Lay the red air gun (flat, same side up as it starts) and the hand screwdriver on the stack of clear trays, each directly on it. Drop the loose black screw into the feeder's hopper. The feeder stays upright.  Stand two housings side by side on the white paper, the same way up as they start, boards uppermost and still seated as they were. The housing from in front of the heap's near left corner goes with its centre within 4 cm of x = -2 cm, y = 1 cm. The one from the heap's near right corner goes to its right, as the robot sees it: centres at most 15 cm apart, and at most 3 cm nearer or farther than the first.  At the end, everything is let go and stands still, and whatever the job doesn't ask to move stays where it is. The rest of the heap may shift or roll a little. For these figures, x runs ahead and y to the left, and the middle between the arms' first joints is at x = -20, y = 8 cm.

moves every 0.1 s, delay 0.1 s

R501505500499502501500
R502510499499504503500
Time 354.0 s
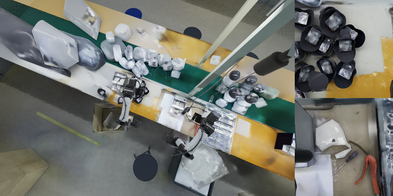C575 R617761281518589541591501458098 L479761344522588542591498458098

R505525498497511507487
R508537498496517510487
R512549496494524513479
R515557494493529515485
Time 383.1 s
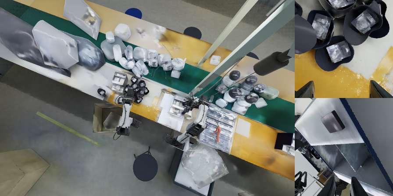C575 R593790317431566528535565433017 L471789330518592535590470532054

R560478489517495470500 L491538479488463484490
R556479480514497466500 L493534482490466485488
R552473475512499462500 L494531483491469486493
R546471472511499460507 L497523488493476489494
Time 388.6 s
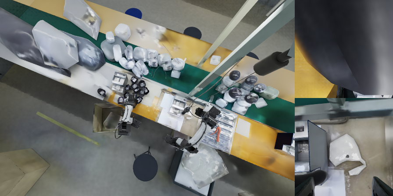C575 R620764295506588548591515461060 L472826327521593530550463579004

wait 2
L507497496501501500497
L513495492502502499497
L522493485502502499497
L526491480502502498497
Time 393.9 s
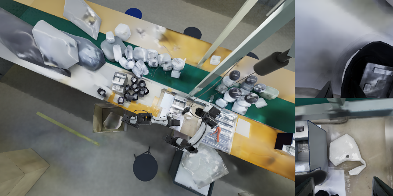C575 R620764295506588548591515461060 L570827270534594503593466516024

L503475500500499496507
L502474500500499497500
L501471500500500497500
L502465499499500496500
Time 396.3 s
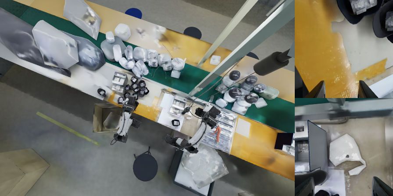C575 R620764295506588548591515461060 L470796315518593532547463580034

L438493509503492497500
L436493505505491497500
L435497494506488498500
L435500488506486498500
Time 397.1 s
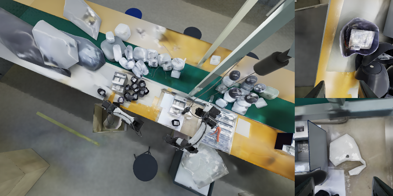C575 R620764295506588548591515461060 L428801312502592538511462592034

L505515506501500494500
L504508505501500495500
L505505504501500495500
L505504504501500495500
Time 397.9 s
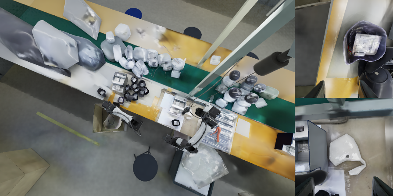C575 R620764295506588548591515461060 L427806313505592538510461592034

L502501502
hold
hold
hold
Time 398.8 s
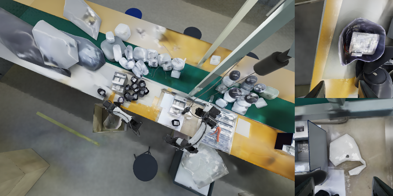C575 R620764295506588548591515461060 L429809316506591541510459591034

L506533508495490497500
L499525503495490498500
L494518502496492500500
L495516502497495501500
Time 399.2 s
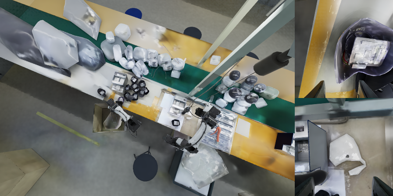C575 R620764295506588548591515461060 L431819321506591540504460591034

L497516502497496501500
L497515502497497501500
L496512502498497501500
L496509501498497502500
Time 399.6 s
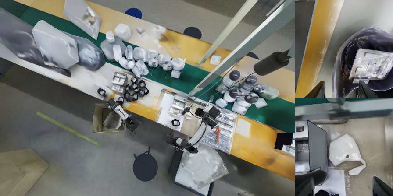C575 R620764295506588548591515461060 L431824323505592540502460592034

L496505499498498502500
L497503498498499502500
L496502497
L496502497
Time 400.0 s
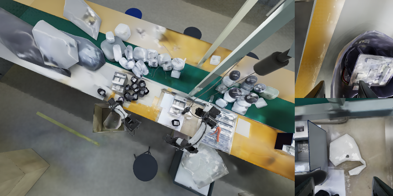C575 R620764295506588548591515461060 L430825324504591540501460592034

L497502497
L497502497
L497501497
L498500498
L498500499
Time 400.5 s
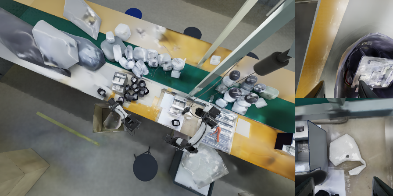C575 R620764295506588548591515461060 L430826323503592539501461592034

hold
hold
hold
L500500499500500500489
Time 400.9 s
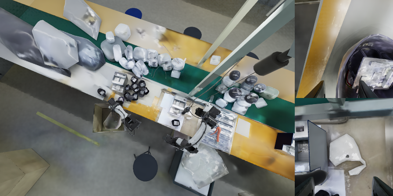C575 R620764295506588548591515461060 L430826323503592539501461592034

L500500498500500500489
L500500498500500500472
L500500499500500500477
L501500499500500500494
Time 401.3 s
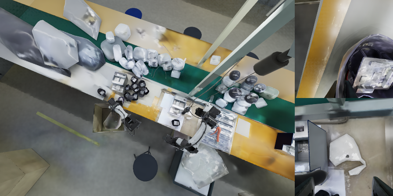C575 R620764295506588548591515461060 L430826323503592539501461592005

hold
hold
hold
L491494495501498501498
L482487492503497503498
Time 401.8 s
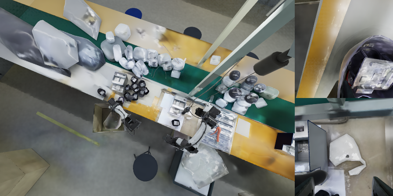C575 R620764295506588548591515461060 L430826323503592539501461592003

L478476490503498504498
L478465492504501505498
L482439502506505507498
L487418511509509509498
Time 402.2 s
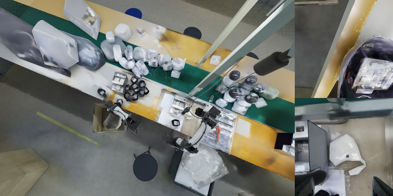C575 R620764295506588548591515461060 L427821316503594535496465594003

L513421517509516508498
L538434518507522504498
L563462515504526500498
L571480515503525499498
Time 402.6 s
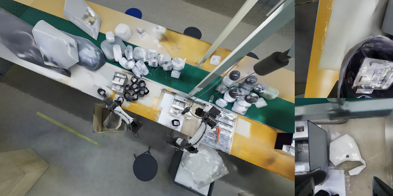C575 R620764295506588548591515461060 L435801317507593536514463592003

L574489510502522498498
L573495502500519497498
L572503492498518498498
L572506487498518498498
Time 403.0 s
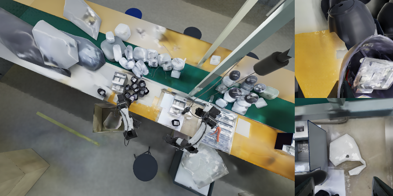C575 R620764295506588548591515461060 L461798320520592533546461580003

L570509483499518499498
L568511479499518499498
L566513475498517500498
L565514474498517500498
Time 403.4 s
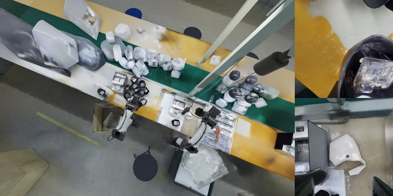C575 R620764295506588548591515461060 L487801314531592525570460559003

L564516471498516501498
L563519468498516502498
L562519464499516501498
L561519462499516501498
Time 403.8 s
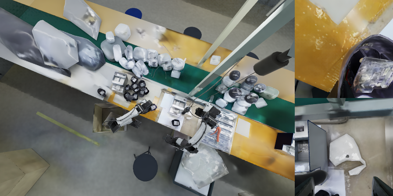C575 R620764295506588548591515461060 L510807303537592514584461537003

L560518460499516501498
L561516460500517501498
L561513465501515498498
L558512470501513496498
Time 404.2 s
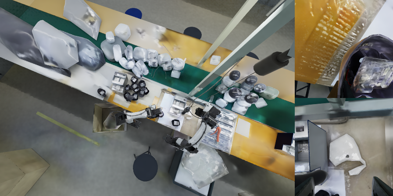C575 R620764295506588548591515461060 L529816289535594504592465517003

L542517480501507497498
L530519488500502497498
L520513495
L511511497
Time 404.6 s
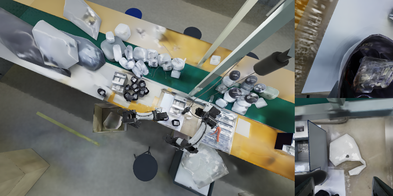C575 R620764295506588548591515461060 L541824283538593501592462508003

L505507498
L502505498
L502503498
L502503498
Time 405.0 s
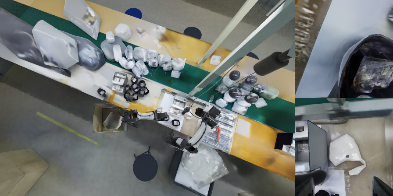C575 R620764295506588548591515461060 L543825283539592501592461508003

L502503498
L502503498
L502503498
L501503498
L500503499
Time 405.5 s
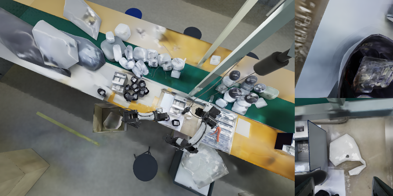C575 R620764295506588548591515461060 L543825283539592502591461509003

L499502499
L499502499
L499502500
L499502500
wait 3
L500501500500500501532
L500501500500500501532
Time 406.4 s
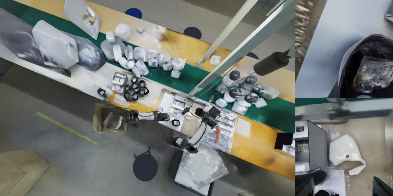C575 R620764295506588548591515461060 L544826283539592502592461509009

L502497500500500499520
L505491500501500496500
L505491500501500496500
L504491500501500496500
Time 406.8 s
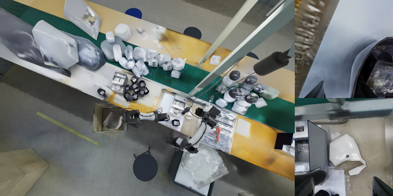C575 R620764295506588548591515461060 L542828283535594501593465509034

L507483501501500494500
L510477502501500493500
L507476501501500494500
L505476501500500496500
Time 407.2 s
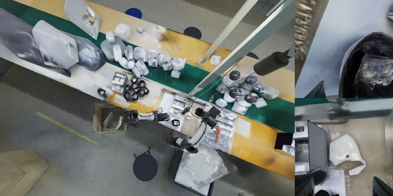C575 R620764295506588548591515461060 L543824283539592502592461509034

L502470501500500497500
L501465502500500496500
L498459504500499496500
L494457506500499497500
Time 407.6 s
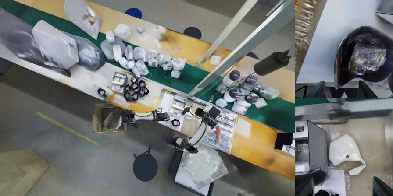C575 R620764295506588548591515461060 L541817283539592502592461509034

L503448510501504502514
L512440513502509506514
L525443517502515507523
L528458516501519511517
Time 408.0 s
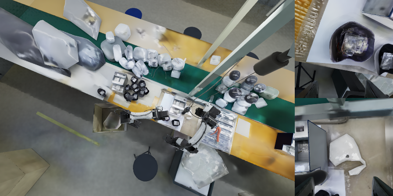C575 R620764295506588548591515461060 L540799285533594502594467505052

L523475513501517510514
L521483510500514505506
L512491507499509502500
L508497505499505500500
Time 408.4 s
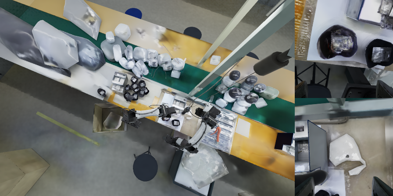C575 R620764295506588548591515461060 L547789288524597500597476490070

L504502503499503501500
L502503503
L502503503
L503502503
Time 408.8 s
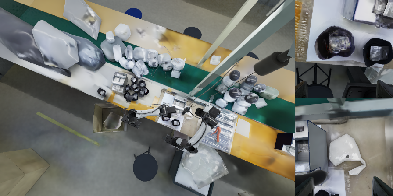C575 R620764295506588548591515461060 L548788289524597499596476487070

L502502502
L501501501
hold
hold
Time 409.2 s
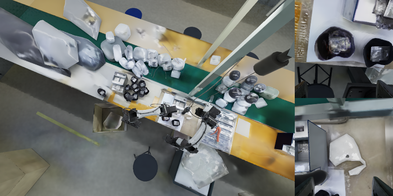C575 R620764295506588548591515461060 L548789289523597498596477487070

hold
hold
hold
hold
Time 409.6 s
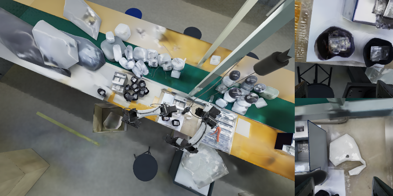C575 R620764295506588548591515461060 L548789289523597498596477487070

hold
hold
hold
hold
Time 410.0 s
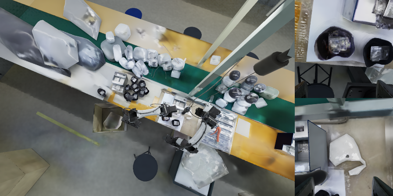C575 R620764295506588548591515461060 L548789289523597498596477487070

hold
hold
hold
hold
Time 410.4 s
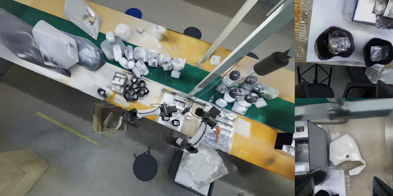C575 R620764295506588548591515461060 L548789289523597498596477487070

done
